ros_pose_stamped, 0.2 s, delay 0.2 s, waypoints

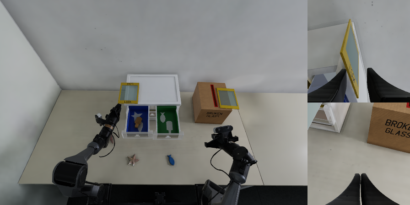R 240 -312 259, 68 15 -72, 21 -98 -1, 0. L 413 206 258, 96 -25 -8, 3 -18 98, 24. Camera -100 12 1055, 57 -1 -82, 1 -100 2
right_pose: {position: {x: 0.2402, y: -0.3123, z: 0.2593}, orientation: {x: -0.921, y: -0.097, z: -0.375, w: 0.044}}
right_gripper: {position: 0.0000}
left_pose: {position: {x: 0.4125, y: 0.2058, z: 0.2582}, orientation: {x: 0.616, y: 0.399, z: 0.458, w: 0.502}}
left_gripper: {position: 0.0243}

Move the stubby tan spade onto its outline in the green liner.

right_pose: {position: {x: 0.2400, y: -0.3122, z: 0.2597}, orientation: {x: -0.922, y: -0.092, z: -0.374, w: 0.044}}
left_pose: {position: {x: 0.3814, y: 0.1579, z: 0.2659}, orientation: {x: 0.819, y: 0.229, z: 0.433, w: 0.298}}
left_gripper: {position: 0.0332}
